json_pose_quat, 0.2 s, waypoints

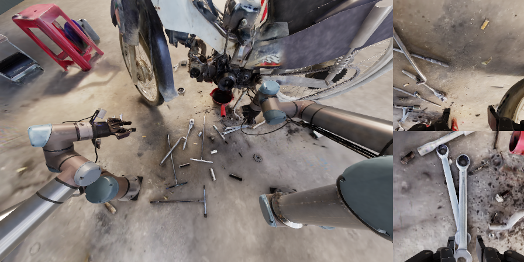R 480 -282 84, 0 0 -100, 98 19 0, 32. L 323 417 247, 51 -49 -71, 70 72 0, 53. Camera 72 -2 782, 41 8 -91, 8 -100 -6
{"right": {"position": [0.480, -0.282, 0.084], "rotation": [0.001, -0.636, -0.771, 0.001], "gripper": 0.032}, "left": {"position": [0.323, 0.417, 0.247], "rotation": [0.354, 0.346, 0.857, -0.144], "gripper": 0.053}}

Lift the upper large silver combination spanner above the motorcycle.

{"right": {"position": [0.475, -0.264, 0.025], "rotation": [0.000, -0.636, -0.771, 0.000]}, "left": {"gripper": 0.054}}
